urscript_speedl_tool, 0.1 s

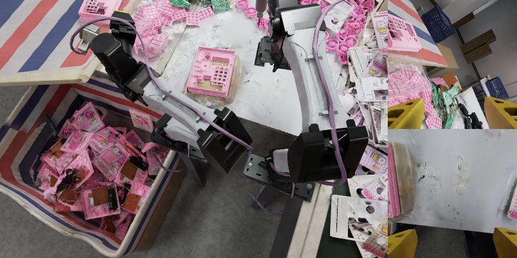R 149 651 437, 9 95 30, 97 -1 -25, 66. L -278 587 552, -20 10 97, 47 -87 19, 55. Camera 863, -11 92 37, 99 12 0

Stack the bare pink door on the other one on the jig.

speedl(in_tool([-0.003, 0.000, 0.006, 0.00, 0.00, 0.00]), a=5) # right
rq_move(77) # right
speedl(in_tool([0.000, 0.000, 0.000, 0.00, 0.00, 0.00]), a=5) # left
rq_move(107) # left
